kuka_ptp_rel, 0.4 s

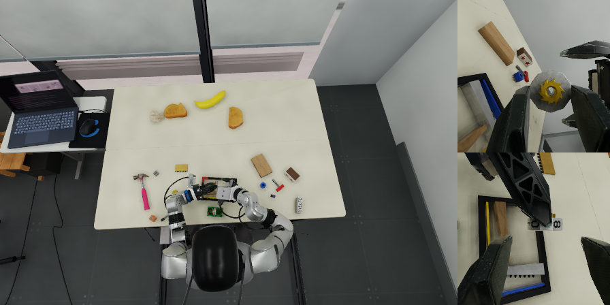R joints -31 -37 34 -41 -7 62 43, 272 -16 135, 46 63 -62, 88 -24 41, 59. L joints -25 3 15 8 -15 67 -71, 282 13 120, 32 -95 -1, -47 -17 87, 32. Camera 68 -35 1104, 35 -2 -94, -7 -100 0

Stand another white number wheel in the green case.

R: PTP_REL {A1 -1.04, A2 2.02, A3 1.78, A4 3.53, A5 -0.61, A6 -1.62, A7 -1.28}
R: GRIP(59.4)
L: GRIP(20.2)
